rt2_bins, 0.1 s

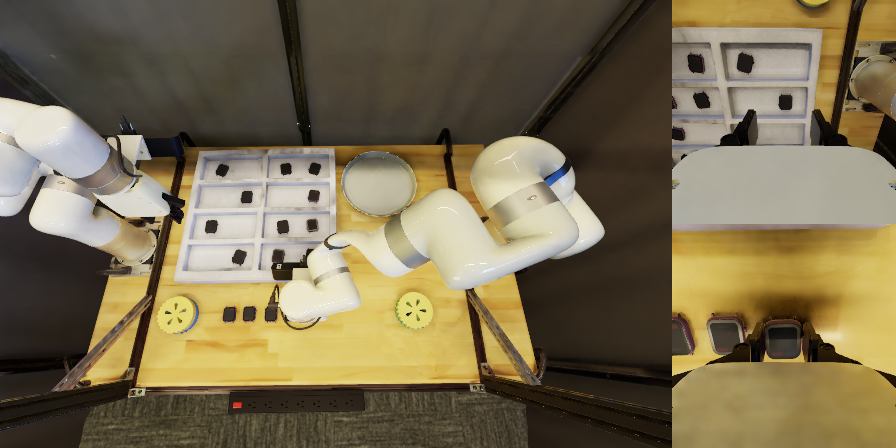R -204 -2 18, 0 0 -100, 1 -100 0, 38. L -15 310 276, -1 0 -100, -1 100 0, 54. Camera -284 -73 886, 37 0 -93, -1 -100 0

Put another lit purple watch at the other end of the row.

0 128 128 127 128 128 128 109 128 128 128 128 128 128 100
